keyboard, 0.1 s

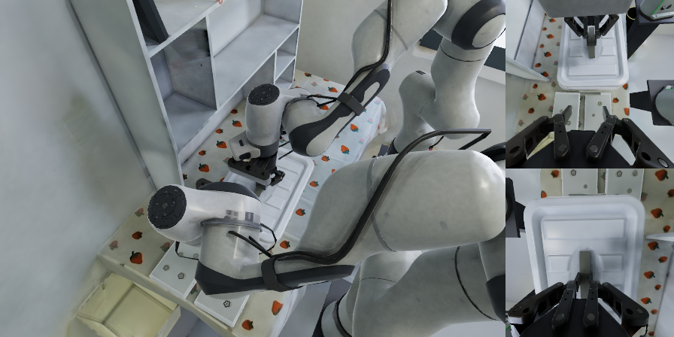R 27 808 547, -1 100 -1, -89 0 45, 23. L -83 747 348, 15 94 30, 89 0 -46, 69. Camera 989, 0 80 60, 100 0 0

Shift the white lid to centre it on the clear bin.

R> x22
